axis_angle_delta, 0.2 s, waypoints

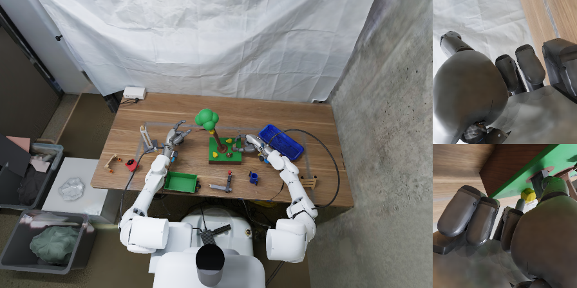R 610 -79 75, -2 78 -63, -99 -12 -11, 40, tips -32 -142 236, -30 -193 237, -7 -141 131, 15 -145 126, 32 -144 125. L 650 209 157, 48 -87 10, 81 40 -42, 95, tips -60 109 237, -62 219 236, -17 134 146, 1 139 144, 16 149 121. Camera -128 5 1299, 51 3 -86, 8 -100 2

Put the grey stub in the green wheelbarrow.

right position: 0.0 0.8 -0.6; rotation: -0.83 0.07 0.56 0.8; gripper: 4.0
